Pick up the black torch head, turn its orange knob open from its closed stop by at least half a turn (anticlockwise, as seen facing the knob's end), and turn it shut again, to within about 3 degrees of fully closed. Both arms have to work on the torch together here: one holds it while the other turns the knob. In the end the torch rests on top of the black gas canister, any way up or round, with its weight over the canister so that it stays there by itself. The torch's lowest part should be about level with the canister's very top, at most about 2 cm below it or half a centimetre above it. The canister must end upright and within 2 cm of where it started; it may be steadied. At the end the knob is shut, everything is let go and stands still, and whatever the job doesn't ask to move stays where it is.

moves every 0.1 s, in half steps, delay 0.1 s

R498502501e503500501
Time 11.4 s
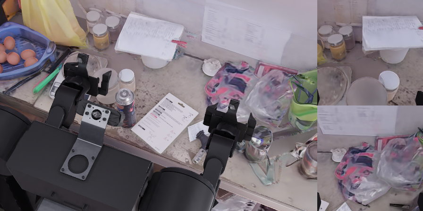C558 R556798435532536588594500466099e527809322 L449799474532537587594499465099e399809368

R491506503498502505500e506500504
R481518507493504511500e513498506
R467528510490504512500e521496509
R460540508487504516500e529494510
R453552507484504519500e533494513
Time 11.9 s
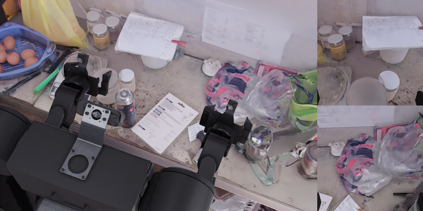C558 R551805435533548581591508459099e530808323 L449799474532537587594499465099e399809368

R449560500478506521500e534492517
R446566492476506522500e535492519
R443566485475506520500e535492519
R447570473473508519500e534490517
R448566468474506516500e532490518
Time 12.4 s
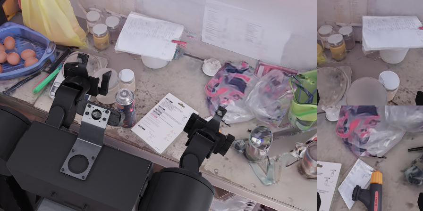C558 R540821429529569566584515447099e536807325 L449799474532537587594499465099e399809368

R456558467477504513500e527492516
R465548468480504510500e522492513
R476536475483504506500e518494513
R485520488491502503500e513496512
R496506501e508498510
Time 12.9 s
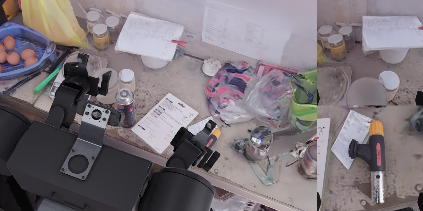C558 R531832420525581552579514440099e541805327 L449799474532537587594499465099e399809368

R502500506
R503500507
R503500507
R504500505
hold
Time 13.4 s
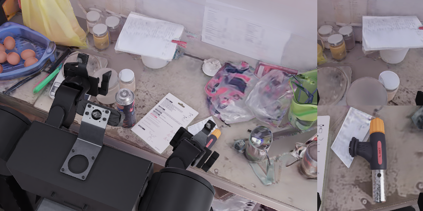C558 R532832421525582552579513441099e541805328 L449799474532537587594499465099e399809368

hold
hold
hold
R506526504502498499488
R514552508501498497488
R517548494495502498494
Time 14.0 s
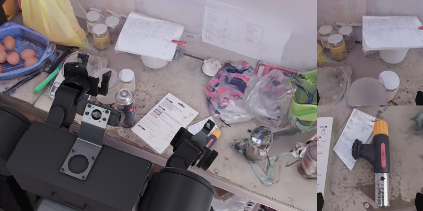C558 R533836423525580555581514442086e542805328 L449799474532537587594499465099e399809368

R512548493496504500483
R506544498500500500483
R508552493496502501492
R500542489495502504500
R496536489495502504488
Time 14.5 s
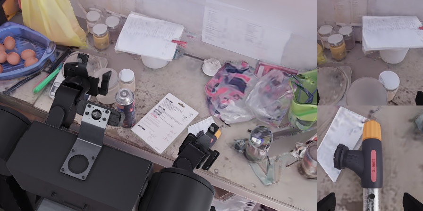C558 R537845425527580554581512442065e541805328 L449799474532537587594499465099e399809368

R494532489497502503487
R494530489497502503493
R492528490
R491524488
R489522489497502503495
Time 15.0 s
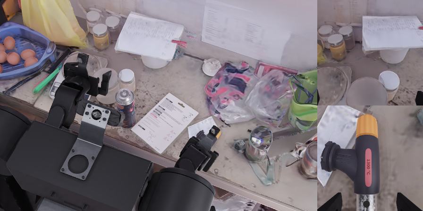C558 R538848425527580554581512442054e541805328 L449799474532537587594499465099e399809368

R489522489499502503495
R487524488497500503490
R488524485497500503494
R488518485
R488516485
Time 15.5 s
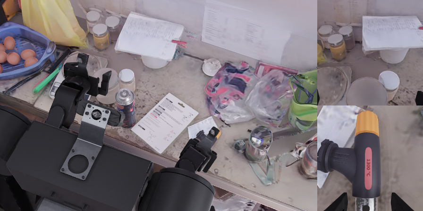C558 R538850426527579555581512443044e540805327 L449799474532537587594499465099e399809368

R488514485
R488512485
R488512485
R488512485
R490508491
R495502498
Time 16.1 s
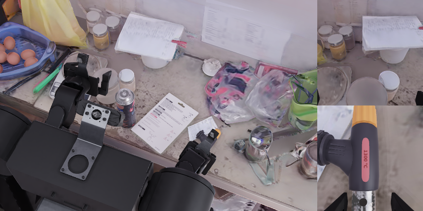C558 R537852424527580553581512442044e539806327 L449799474532537587594499465099e399809368

hold
hold
hold
R497500499498500501460
R500500500500500500460
R501498502500500500471
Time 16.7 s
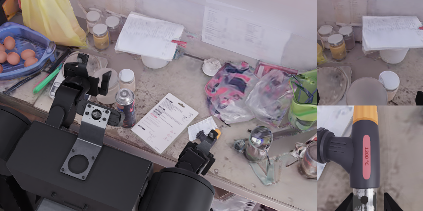C558 R536852424526580553581512442020e539806326 L449799474532537587594499465099e399809368

R500500500500502500480
R501498502500500500480
R498498501500500500480
hold
hold
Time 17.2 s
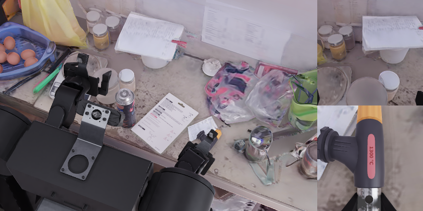C558 R536852424526580553581512442020e539806326 L449799474532537587594499465099e399809368

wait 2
R501484502 L499490498
R500470500 L500482494
R503452503499496498490 L502470493
R500436511502492495490 L503458490
R507422514497472480490 L508452488517508504494
R511410524491454471490 L512448487530514512494
